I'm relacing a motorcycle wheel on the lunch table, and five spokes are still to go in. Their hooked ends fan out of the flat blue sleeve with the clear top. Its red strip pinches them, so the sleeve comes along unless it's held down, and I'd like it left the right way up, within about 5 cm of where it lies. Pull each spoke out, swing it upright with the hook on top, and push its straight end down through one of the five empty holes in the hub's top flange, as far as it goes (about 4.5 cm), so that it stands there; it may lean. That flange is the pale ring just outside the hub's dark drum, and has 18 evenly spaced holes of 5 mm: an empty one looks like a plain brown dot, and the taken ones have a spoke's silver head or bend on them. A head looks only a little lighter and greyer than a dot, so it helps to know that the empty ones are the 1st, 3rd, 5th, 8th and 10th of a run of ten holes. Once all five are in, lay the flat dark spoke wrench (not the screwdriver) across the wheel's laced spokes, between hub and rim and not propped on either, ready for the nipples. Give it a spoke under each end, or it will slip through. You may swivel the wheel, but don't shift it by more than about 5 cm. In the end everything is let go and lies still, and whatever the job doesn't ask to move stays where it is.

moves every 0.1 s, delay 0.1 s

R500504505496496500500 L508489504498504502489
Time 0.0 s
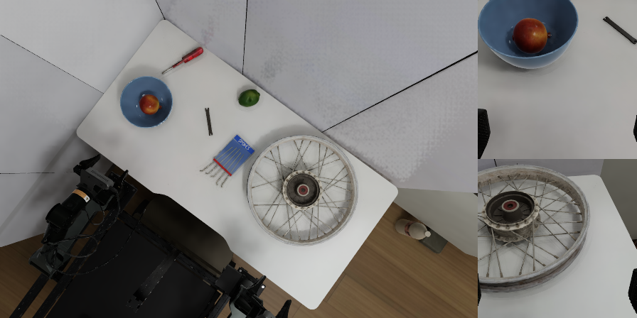C588 R532771159559550563572501431100 L398785257539563568587500451100

R500507510492491500500 L515477508497508503489
R498513518485484499491 L530464516495513505477
R497517523481479499491 L542456523495516505482
R495521528477473497487 L553459528494518506475
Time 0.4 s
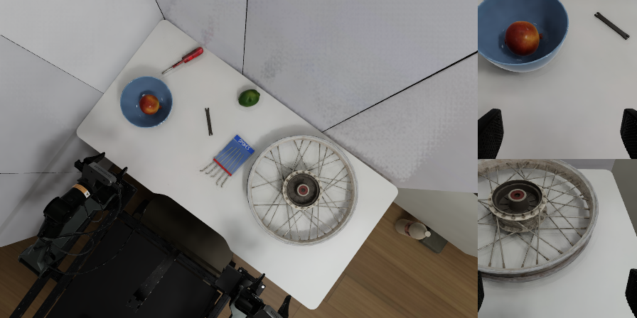C588 R531774163551558564581493442092 L405777261541570559581502442073

R492522531476469496491 L560465529494518506483
R490523531476467494488 L565475529494517506477
R490522529476467492492 L568482529495516505484
R489521528477467490488 L569491528495514505479
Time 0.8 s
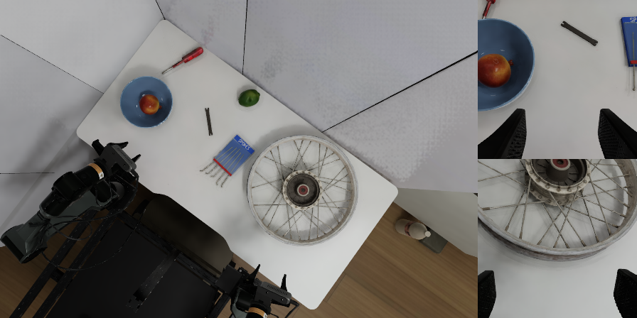C588 R528781173530574560595480478076 L425768270545578544568503427042

R488521527478466489491 L570497526496514505486
R487519527479465489487 L572505520496514505480
R486517528481465488491 L573510517496514504487
R483515529483464489487 L572517512496513504485
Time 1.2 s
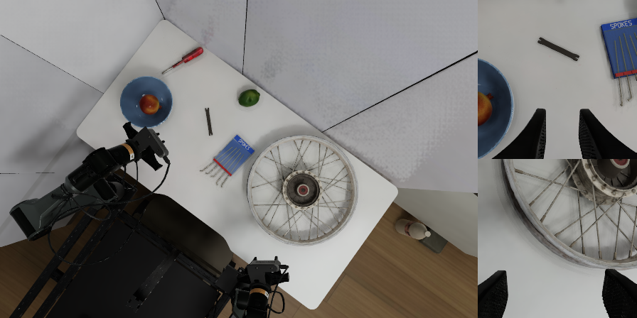C588 R524789180518586548593469522059 L447771277543584533555504417016

R482513531484464488491 L571521509496512504491
R483513532485463487487 L570526505496512503489
R483513532486463487491 L568530503496512503494
R482514533487462486486 L566535498497511503500
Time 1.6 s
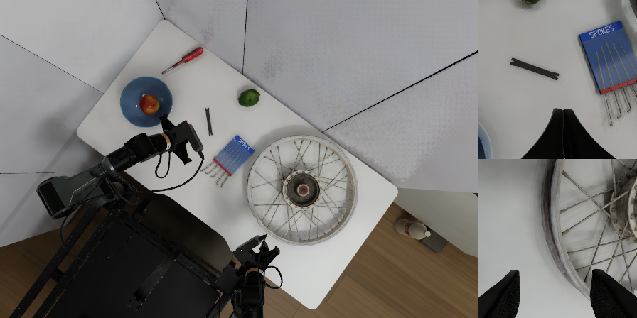C588 R518795189511593535572468561042 L469780280541589522543503410000

R481515535488462486490 L564538495497511503500
R480516537489462486486 L560542492497510503500
R479517538490462486491 L557545490497510503500
R478518540491461486486 L554548486497510503500
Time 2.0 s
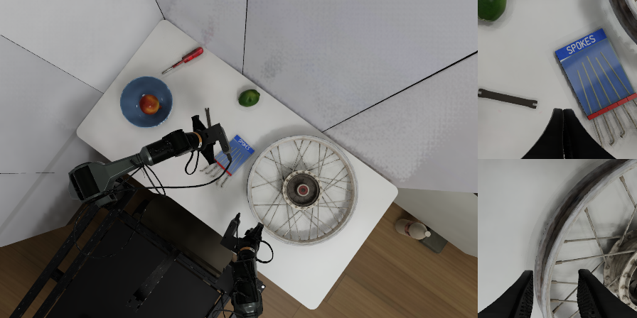C588 R511801199512596525536473589024 L487795278537592515532502405000

R477520542491461486490 L552550484497510503500
R476521545493460487495 L547552481498509503500
R475523547493460487500 L543554480498509503500
R474526549494460486500 L534553482498507502500
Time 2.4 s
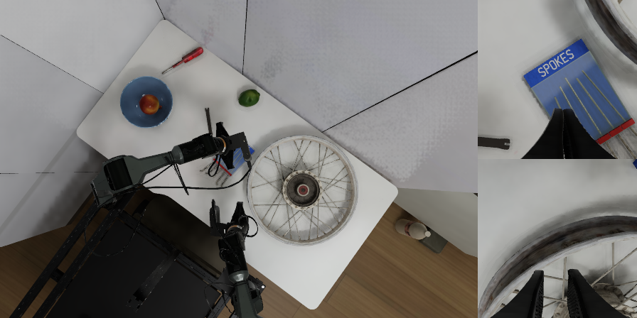C588 R504809212515597520491481598015 L501814272532594508522501402000

R473528551495459486500 L527551485499506501500
R472531553496459486500 L519543489499503500500
R472533555497459486500 L514537493
R475532553498463487500 L510521495
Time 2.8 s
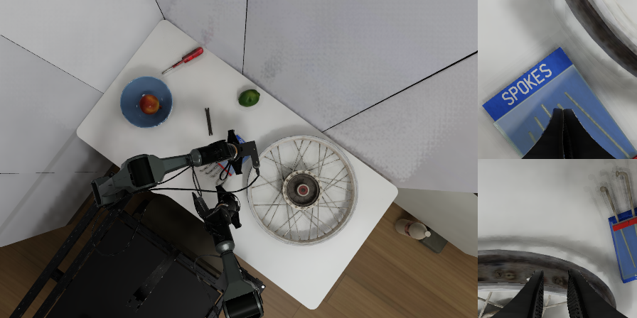C588 R496819228520596521448492585015 L506831268529596506517501401000

R478530549499466488500 L508508497
R483524540499473490500 L505501497
R487519533500478492500 L504500497
R492511520500486495500 L504500497
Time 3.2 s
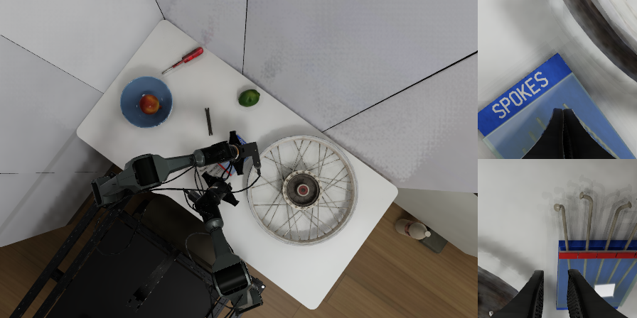C588 R490829242523594525424501565015 L507833268530595506517501401000

R496505511500492497500 L504500497
R498501505501496499500 L503500497
R498500503 L502500498
R499500503
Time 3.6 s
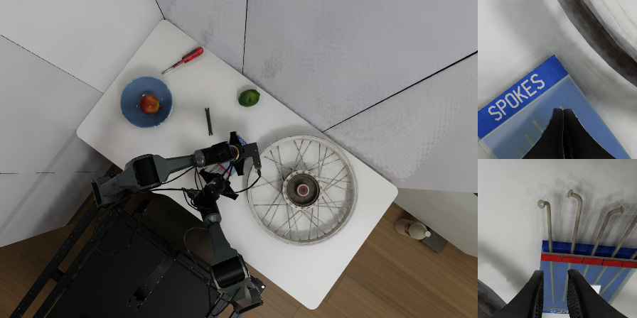C588 R489830244522594527420502560015 L508833268531595505517500401000

hold
hold
hold
hold
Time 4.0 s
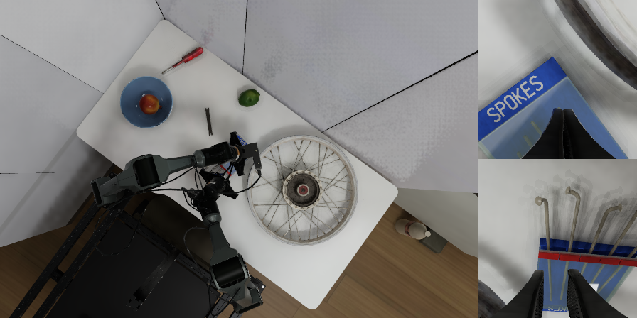C588 R489830245523593528420502560015 L508833267531595505517500401000

hold
R502506498 L498509501
R505512496499498500500 L496517501
R505517496 L495520501
R505521496 L494519501
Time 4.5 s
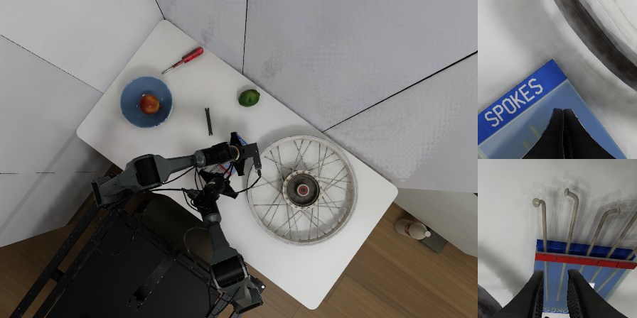C588 R489832245521593529418501557015 L508836267532595505517500401000

R505521497 L495515502
R505521497 L496513502
R505519497 L497513502
R505517497 L496513502
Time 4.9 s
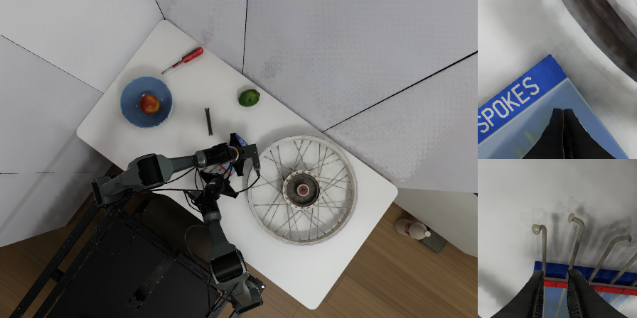C588 R489838244521593528417502555015 L508839267532594505517500401000

R505513497 L495515502
R505511498 L494518501
R506508497 L492518501
R505507497 L491517500499500503500
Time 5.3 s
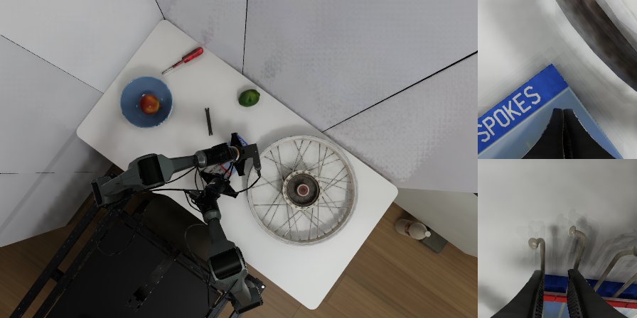C588 R489840245521593529417502556015 L510839268535593506517500401000

R505507496 L489517500499500504500
R505507496 L489517500499500504500
R505508496 L488517500498500505500
R505507496 L488517500498500505500
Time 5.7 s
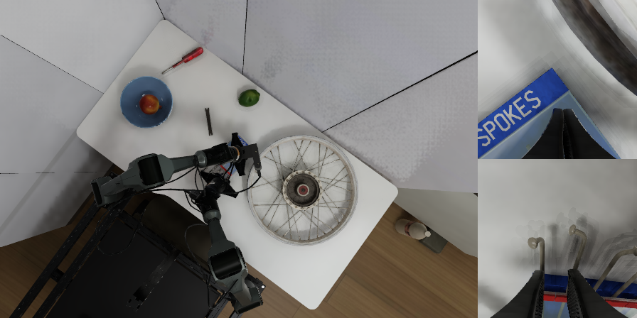C588 R489840245521593529417502556015 L510839268536593506516500401000

R505507496 L489517499498500505500
R505507496 L489516498499500505500
R505506496 L489515498499500505500
R504506496 L489516498499500505500
R505507496 L489516499499500505500
R505507496 L489516499499500505500
R505507496 L489515499499500505500
R505507496 L489516499499500505500
R505507496 L489516498499500505500
R505507496 L489516498499500505500
R504507496 L489516499499500505500
R505495498499502499500 L490506499499500505500
R506483501 L490496499499500505500
R506465501500502498500 L490483499499500505500
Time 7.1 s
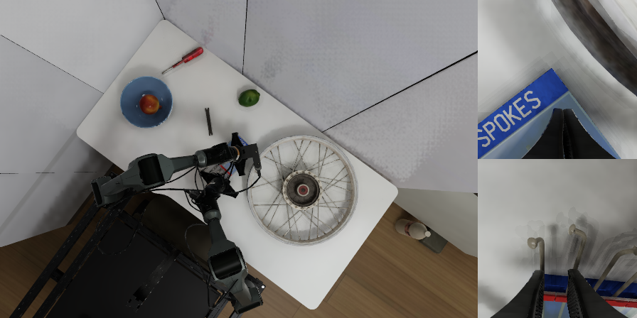C588 R489840245521593529417501556015 L510839268536593506516500401000

R506446503 L491470499499500504500
R503441503 L492467500499500503500
R501448502 L499465503
R500459499 L505466505502499497500
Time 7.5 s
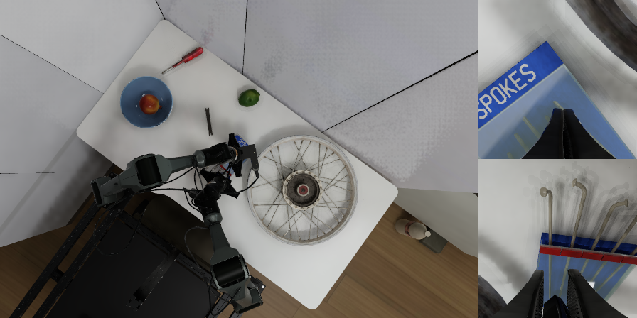C588 R491826246523593529418503558015 L506836266529596503515499401000

R500466497 L505469505502499497500
R499472498 L505473505502499497500
R498475498500500501500 L505476505502500497500
R497477498 L505478505502500497500
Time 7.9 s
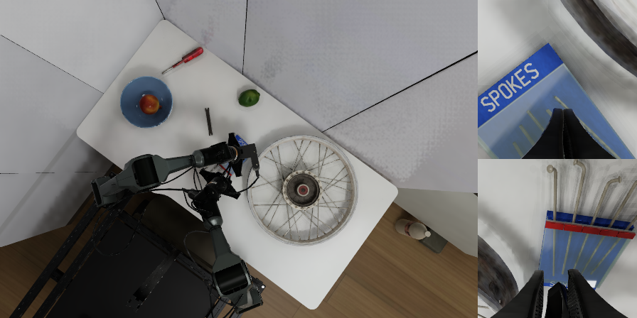C588 R491820245524593528419503558015 L506834266529596504516499401000

R497478498 L505479505501500497500
R497479498 L505480505501500497500
R497479498500500502500 L506480505502500497500
R496479498 L505483503501500497500
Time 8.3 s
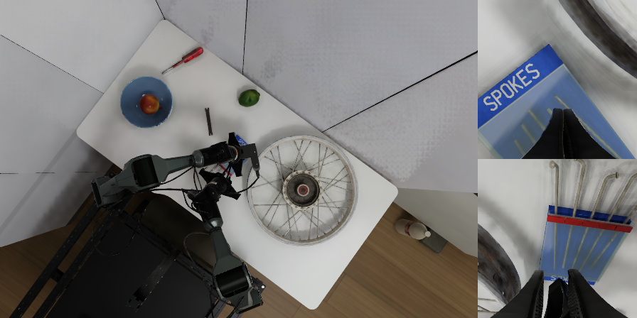C588 R491817245524593527418504558015 L506831267530595504516499401000

R497481498 L503490502
R498484499 L500496501
R498486499
R498487499
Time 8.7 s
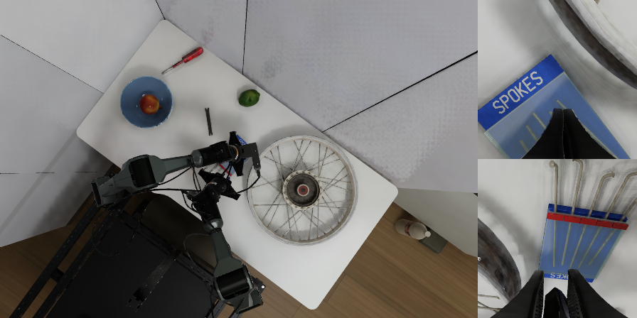C588 R491816244523594527418504557015 L507828267531595504516499401000

R498487500
R498487500
R498490500
R498494499
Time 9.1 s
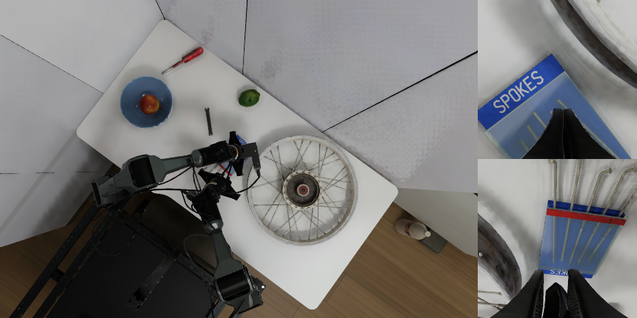C588 R491813245522594528419502558015 L507828267531595504516499401000

R498498499
hold
hold
hold
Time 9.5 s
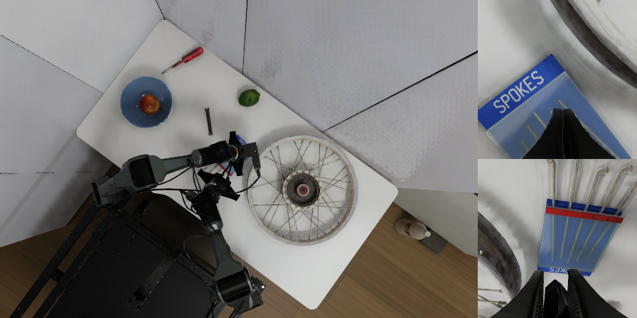C588 R490812244522594528418502558015 L507828267531595504516499401000

hold
R500510500 L501508500
R499520500500501500500 L502516501500501500500
R498528500 L502515501
R498532499 L502513501
R499531499499501499500 L501510500
R499527499 L501508500
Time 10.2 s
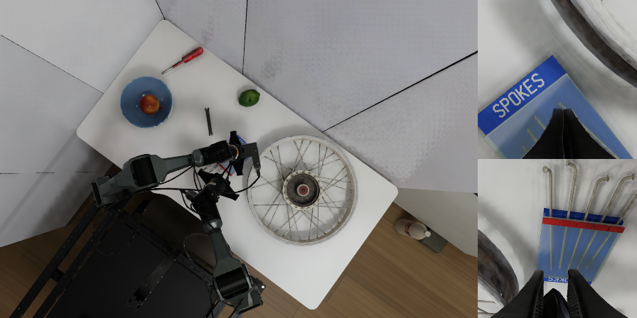C588 R489819244522594527419502559015 L508830268531595504515500401000

R500521499 L501507499
R500519498 L501507500
R500518498 L500506500
R500518497 L500505499
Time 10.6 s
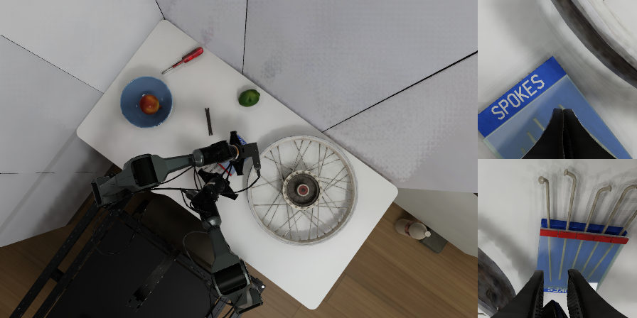C588 R489822245522594528420502560015 L508831268532595504515500401000

R500519497 L500502499
R501518497 L500501500
R501517497
R501514497
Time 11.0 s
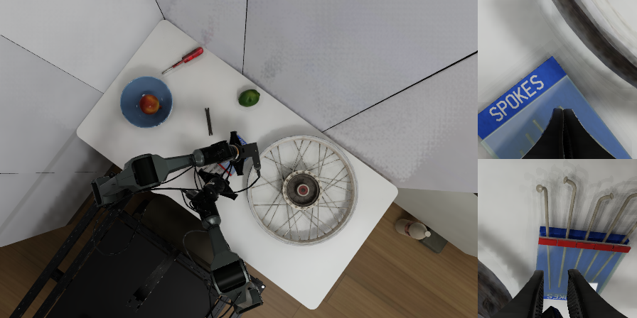C588 R489825244522593528420502560015 L508832268532595504515499401000

R501511498
R501510498
R501510497
R501510498
R501509498
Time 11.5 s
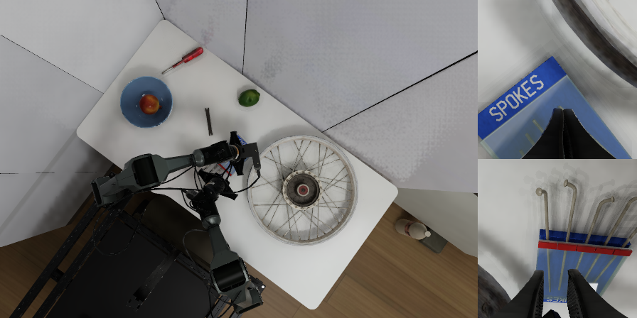C588 R489826244523593528420502559015 L508832268532595504515499401000

R501508498
R501505498
R501502499
hold
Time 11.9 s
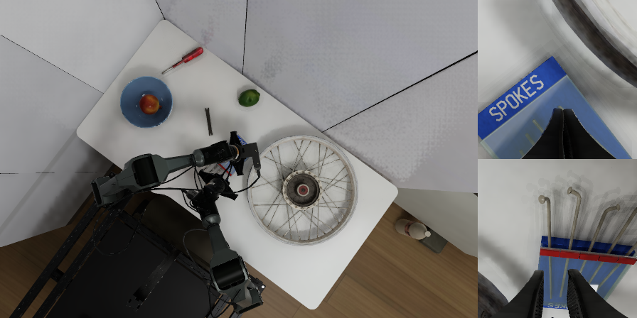C588 R489828244523594527419503559015 L508832268532595504515499401000

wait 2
R502507500 L498510500
R505514499501498500500 L497519501
R505521500 L497521501
R505524501 L498519501
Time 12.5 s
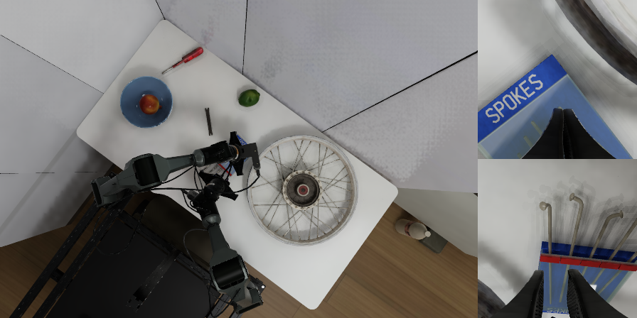C588 R489832243522593528418503557015 L507836268531595504515499401000

R504522502 L499514501
R504520502 L500511501
R503516502 L500511501
R503514502 L500511500
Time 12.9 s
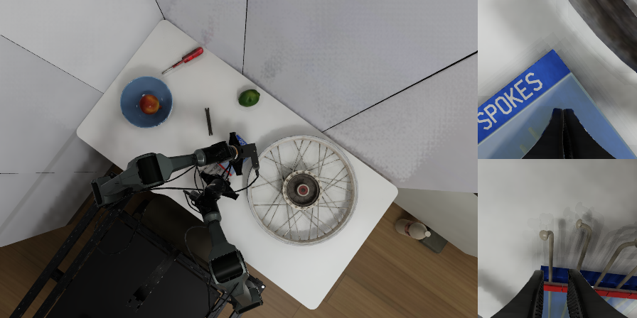C588 R489839243522593528418502557015 L507839268532595504515499401000

R503511501 L498514500
R503509501 L497517499
R503505501 L495517499
R503502501 L494517498
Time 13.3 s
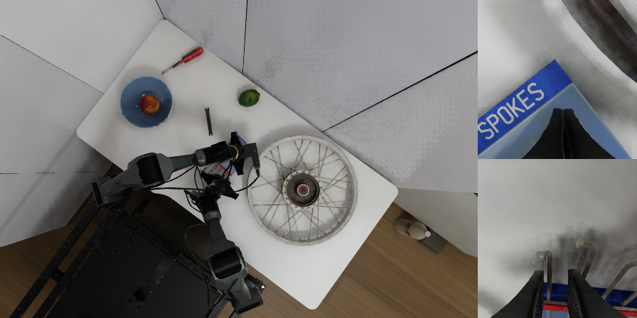C588 R489842243522593528418502557015 L509839268535594505515500401000

R503500500 L492517498499500503500
R503500501 L492517497499500504500
R503500500 L492517498499500504500
R503500501 L491517497499500504500
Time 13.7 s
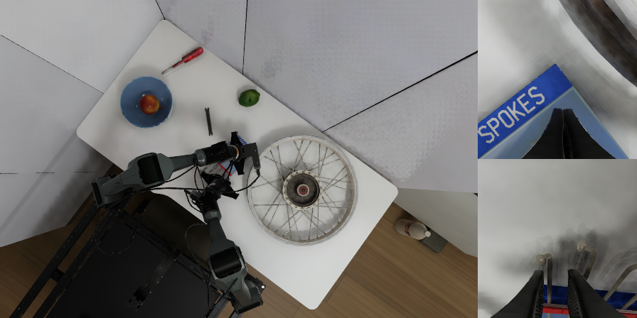C588 R490842243522593528418502557015 L509839268535593505515500401000

L491517498499501504500
L491516498499501504500
L491516498499500504500
L491516497499500504500
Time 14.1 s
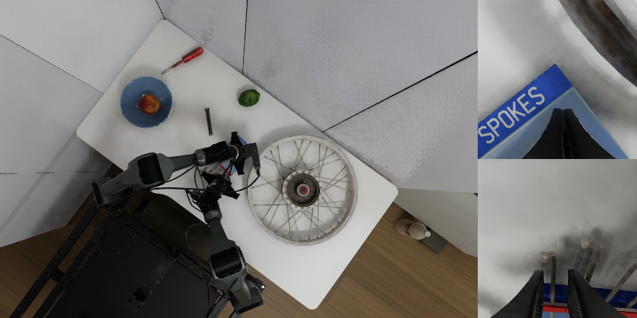C588 R490842244522593528418502557015 L509839268535593505515500401000

L491516497499500504500
L491516498499500504500
L491516498499500504500
R499500500500500500485 L491516497499500504500
R499500500500500500485 L491516497499500504500
L491516498499500504500
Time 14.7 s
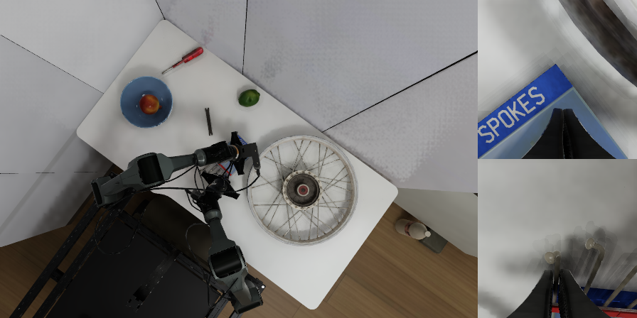C588 R490842244522593528418502558001 L509839268536593505515500401000

L491515498499500504500
L492515497499500504500
L492515497499500504500
R496500494 L492515497499500504500
R492500488 L491515498499500504500
R489499483 L491515498499500504500
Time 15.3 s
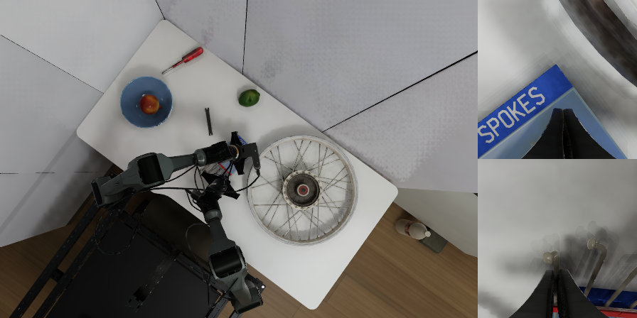C588 R490842244523593529418502558002 L509839268536593505515500401000

R485499478 L492515498499500504500
R481499473 L491515497499500504500
R481499473 L491515497499500504500
R483499475 L491515497499500504500
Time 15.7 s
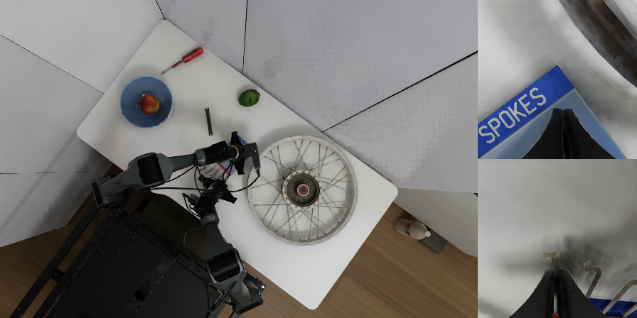C588 R486842238522593529418502558002 L510839269536593505515500401000

R484498476 L491515497499500504500
R484498476 L491515497499500504500
R484497476 L491515497499500504500
R484497476 L491515497499500505500
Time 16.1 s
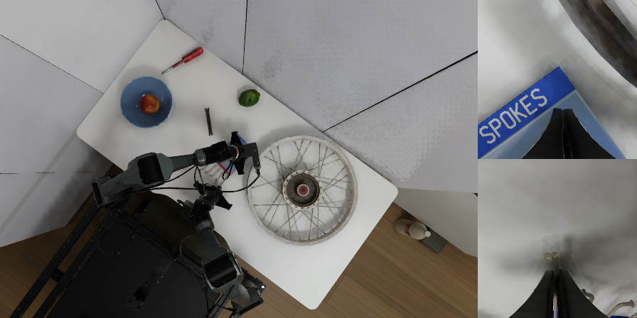C588 R482842232522593529418502558002 L510839269536593506515500401000

R485497476 L490515497499500505500
R485497477 L490515498499500505500
R486496477 L490515498499500505500
R486496477 L490515497499500505500
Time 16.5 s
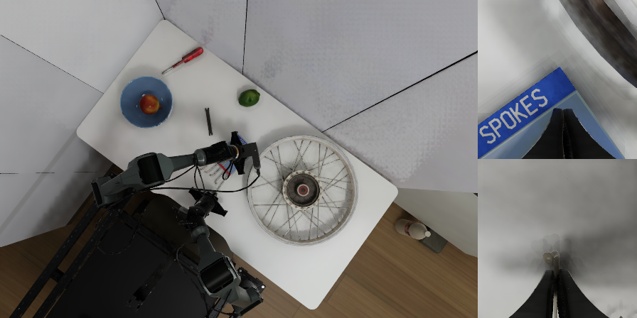C588 R478842226522593529418502558002 L510839269536593506516500401000

R486496477 L490515497499500505500
R485496477 L490515497499500505500
R485495477 L491515498499501504500
R491495484 L491515498499501504500
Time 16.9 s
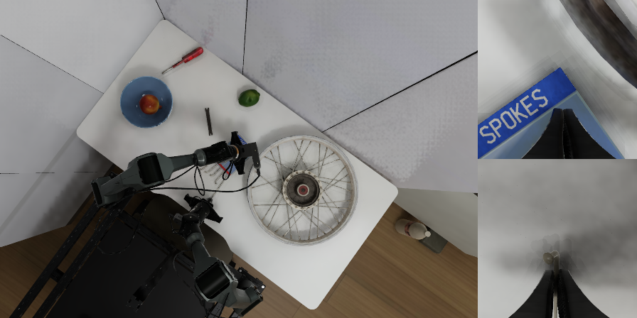C588 R472842220522593529417502556002 L510839269536593506516500401000

R498495491 L491514497499501505500
R501495496 L491514497499501505500
R502495497 L491514497499501505500
R502495497 L491514497499501504500
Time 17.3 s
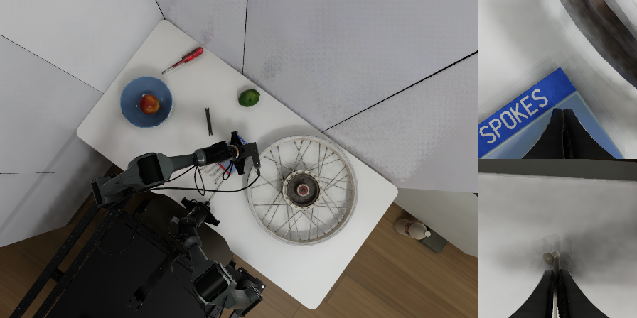C588 R471842218522593529418502557002 L510839269536593506516500401000

R501495497 L491514497499501504500
R501497497 L491514497499501504500
R501499498 L491515497499501505500
L491514497499501505500
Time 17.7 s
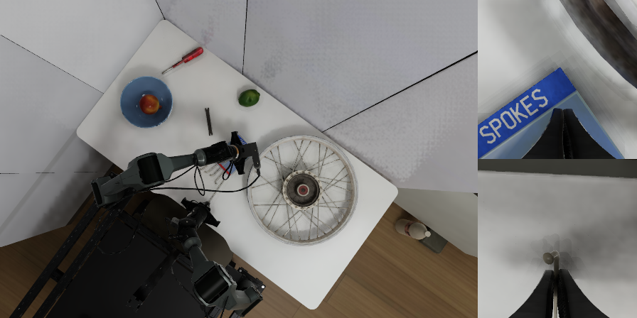C588 R472841218522593529418502557002 L510839269536593506516500401000

L491515497499501505500
L491515497499501505500
L491514497499501504500
L491514497499501504500
R498486498 L497503499499501505500
R496472496500501500499 L503492500499501505500
R505457498502507505499 L505478501499501504500
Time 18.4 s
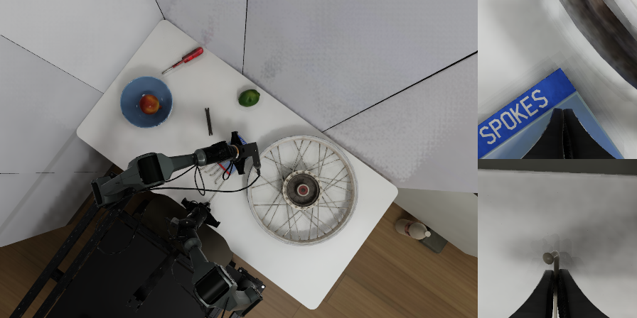C588 R472838217523593529419502559002 L510839269535594505516499401000

R513448502504513510499 L506465502
R528450511507521517499 L504452502
R542457516509527520499 L507440503
R550463517511530521499 L509436504502500493500
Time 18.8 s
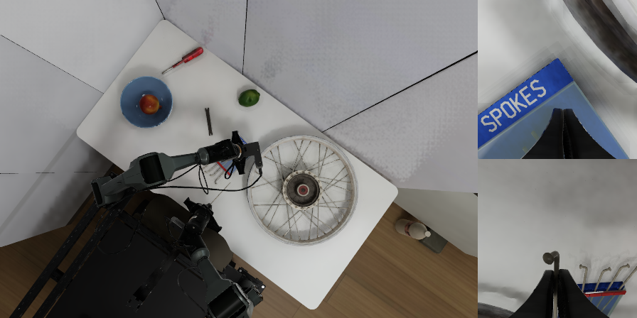C588 R479821218515594531434487574002 L508835268527596502515498401000

R548464519514531523499 L511437504503500490500
R546464518516532523499 L511442504504500487500
R546464517517532523499 L511446503503500486500
R546465516519532523499 L509448502503500485500
